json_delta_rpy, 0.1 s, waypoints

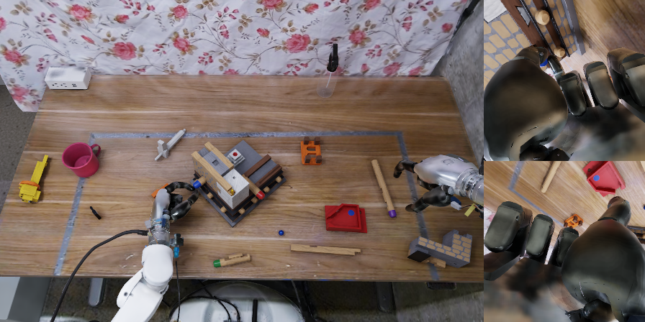R 468 -382 271, -3 26 -97, -99 -11 0, 70, tips -6 -132 242, -7 -217 242, 9 -150 145, 31 -152 139, 49 -153 126. L 554 132 78, 60 -75 -28, 63 66 -42, 3, tips -27 164 220, -28 177 218, -17 159 128, 3 163 122, 21 171 111. Camera 109 -12 1041, 49 1 -87, 2 -100 0

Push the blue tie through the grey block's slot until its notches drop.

{"right": {"position": {"x": 0.2, "y": -0.4, "z": 0.1}, "rotation": {"roll": -0.4, "pitch": -0.3, "yaw": 0.1}, "grip": 0.75, "thumb": {"thumb_x": 0.0, "thumb_y": -0.5, "thumb_z": 0.1}, "index": {"index_x": 0.3, "index_y": 0.8, "index_z": 0.1}, "middle": {"middle_x": 0.1, "middle_y": 0.1, "middle_z": 0.1}}, "left": {"position": {"x": 5.6, "y": -0.6, "z": 5.2}, "rotation": {"roll": 0.0, "pitch": -0.7, "yaw": 0.2}, "grip": 0.02}}
